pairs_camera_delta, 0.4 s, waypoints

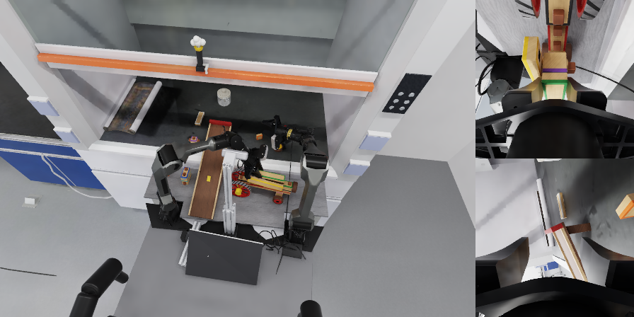R 137 -157 1306, -80 -30 52, 15 74 66, 54. L 98 63 1169, 55 63 55, 23 -75 62, 31. Camera 1108, 1 -58 -82

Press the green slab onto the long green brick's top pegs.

R: position x=+0 y=+0 z=+0 rotation rx=+0.1 ry=+0.1 rz=+0.0 grip=+1 | L: position x=+2 y=-5 z=-3 rotation rx=+1.3 ry=+1.1 rz=-0.9 grip=-16
